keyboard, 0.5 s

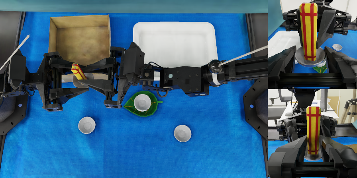R -124 567 201, -100 3 7, 7 1 100, 21. L -130 589 201, 100 1 9, 9 0 -100, 53. Camera 798, 0 96 28, 100 0 0

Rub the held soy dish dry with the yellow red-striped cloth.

R> d13 r14 x21 L> r1 x40
